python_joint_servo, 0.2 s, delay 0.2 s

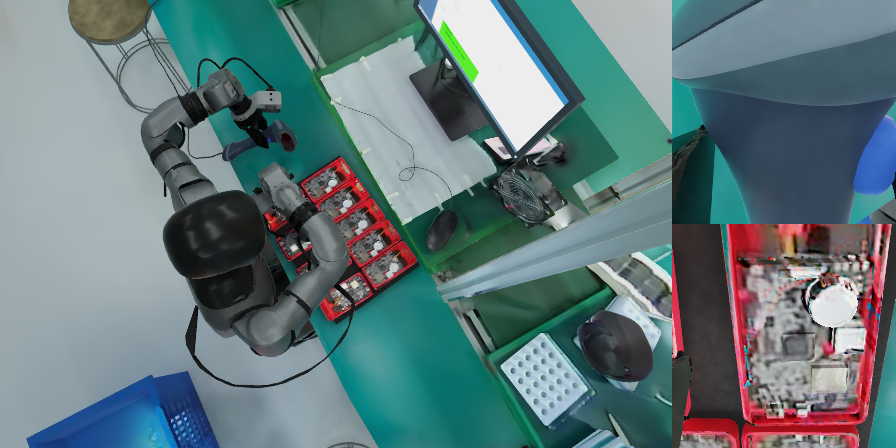R joints -95 8 79 11 -12 6 83, 144 129 67, -1 0 -100, -14 99 0, 80. L joints 14 81 29 -6 -36 70 -69, 181 296 83, 21 -47 -86, -32 -86 39, 53. Camera 119 -185 1114, 11 20 -97, 88 -47 0
right.servo_j([-1.655, 0.148, 1.379, 0.198, -0.204, 0.110, 1.454])
right.gripper.move(0.080)
left.servo_j([0.248, 1.409, 0.506, -0.107, -0.636, 1.224, -1.199])
left.gripper.move(0.053)

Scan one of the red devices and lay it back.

right.servo_j([-1.611, 0.219, 1.565, 0.322, -0.203, 0.078, 1.282])
left.gripper.move(0.012)
